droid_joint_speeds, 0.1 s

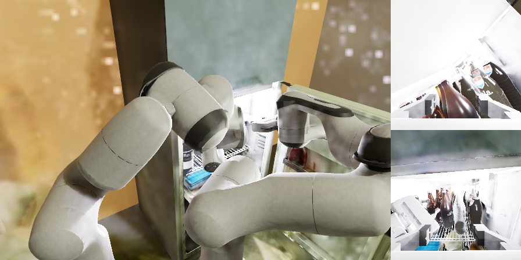R joints 56 -70 -93 -141 11 161 -46, 493 -402 277, 78 55 -28, 56 -83 -8, 59. L joints -87 43 48 -116 127 124 -99, 585 -207 229, 99 -7 15, 2 -85 -52, 59. Camera -434 -70 745, 88 -6 -47, -7 -100 0

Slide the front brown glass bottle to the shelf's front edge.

[0.00, 0.00, 0.00, 0.00, 0.00, 0.00, 0.00, 0.24, 0.04, 0.16, 0.16, 0.12, 0.27, 0.08, 0.52, 0.26]
